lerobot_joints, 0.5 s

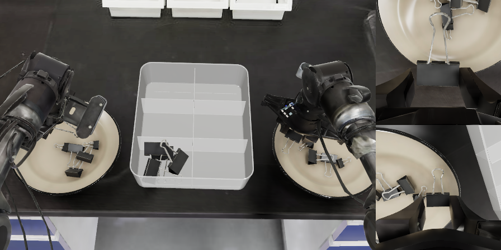R joints 14 126 -109 -1 68 43, 473 -196 90, 20 -1 -98, 48 87 9, 30. L joints -11 116 -100 20 67 92, 465 292 137, 26 29 -92, -93 34 -15, 48. Camera 3 18 853, 53 1 -84, 2 -100 1
{"right_j1.pos": 13.7, "right_j2.pos": 126.3, "right_j3.pos": -109.0, "right_j4.pos": -1.3, "right_j5.pos": 68.1, "right_j6.pos": 43.3, "right_grip.pos": 34, "left_j1.pos": -10.7, "left_j2.pos": 116.3, "left_j3.pos": -100.3, "left_j4.pos": 20.1, "left_j5.pos": 67.3, "left_j6.pos": 92.4, "left_grip.pos": 55}

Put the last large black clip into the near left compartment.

{"right_j1.pos": 13.7, "right_j2.pos": 126.0, "right_j3.pos": -109.6, "right_j4.pos": -1.1, "right_j5.pos": 68.4, "right_j6.pos": 42.7, "right_grip.pos": 30, "left_j1.pos": -11.0, "left_j2.pos": 115.9, "left_j3.pos": -101.2, "left_j4.pos": 20.6, "left_j5.pos": 67.4, "left_j6.pos": 91.5, "left_grip.pos": 49}
